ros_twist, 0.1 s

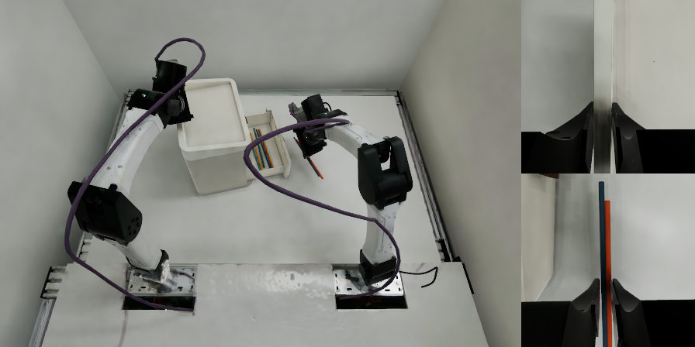R 420 -149 62, 35 16 -92, 42 -91 1, 9. L 415 254 262, 69 18 -70, 26 -97 0, 15. Camera -175 12 950, 50 0 -87, 1 -100 0

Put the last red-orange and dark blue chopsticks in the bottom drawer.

right_twist: {linear: {x: -0.001, y: -0.004, z: -0.003}, angular: {x: 0.00, y: 0.00, z: 0.00}}
right_gripper: {position: 0.000}
left_twist: {linear: {x: 0.004, y: 0.006, z: 0.000}, angular: {x: 0.00, y: 0.00, z: 0.00}}
left_gripper: {position: 0.000}
